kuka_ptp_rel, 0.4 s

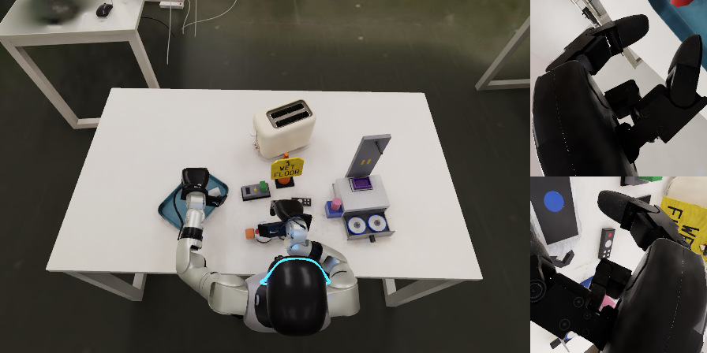R joints -30 -11 54 -23 -93 66 78, 255 17 85, -9 22 -97, 95 32 -2, 62, tips 1 47 133, -1 120 129, -40 45 61. L joints -26 44 -17 22 58 6 -10, 403 290 70, 27 24 -93, -96 16 -24, 35, tips -4 -64 131, -4 -105 134, -41 -42 56. Camera -120 48 1046, 50 1 -87, 1 -100 0

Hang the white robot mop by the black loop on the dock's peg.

R: PTP_REL {A1 -0.53, A2 -0.21, A3 0.05, A4 0.21, A5 0.72, A6 0.35, A7 0.08}
R: GRIP(67.9)
L: GRIP(40.2)
